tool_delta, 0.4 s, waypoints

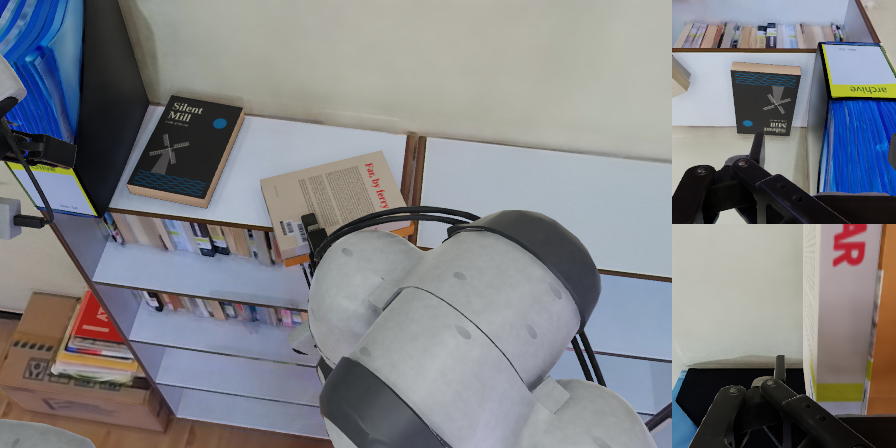R -42 887 569, -31 -2 95, -1 100 2, 74. L -365 637 514, 6 87 48, -99 -1 15, 88. Camera 1210, 0 84 55, 100 0 0

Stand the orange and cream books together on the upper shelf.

R498508505498501499445
